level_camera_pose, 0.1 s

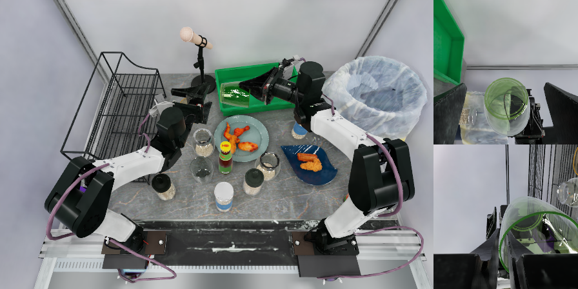R 70 556 530, -83 7 55, 7 100 -2, 7. L -50 597 525, 26 2 96, 1 -100 1, 87. Camera 860, -2 87 50, 100 3 0
R518639383417507555507600498007 L488649381526502596501400501087

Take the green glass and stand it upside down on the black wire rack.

R516638381416505553506600500000 L489648380527501596500400501087
